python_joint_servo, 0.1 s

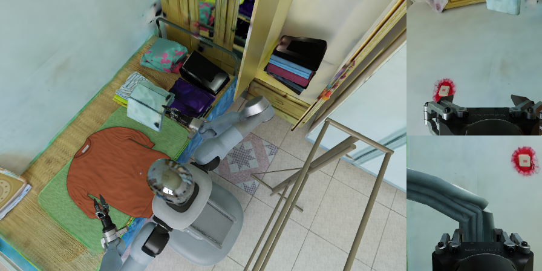R joints -2 -22 -79 135 -12 -20 55, 398 -362 391, 99 9 13, -13 -1 99, 48. L joints 46 -11 39 -106 33 4 -70, 414 232 305, 75 -54 38, 31 -22 -92, 102. Camera -170 87 1613, 21 -32 -92, -84 -54 0
right.servo_j([-0.037, -0.384, -1.387, 2.352, -0.207, -0.347, 0.968])
right.gripper.move(0.048)
left.servo_j([0.811, -0.194, 0.679, -1.857, 0.580, 0.067, -1.223])
left.gripper.move(0.102)

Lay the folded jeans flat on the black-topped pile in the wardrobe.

right.servo_j([-0.071, -0.455, -1.439, 2.349, -0.218, -0.310, 1.032])
right.gripper.move(0.007)
left.gripper.move(0.103)
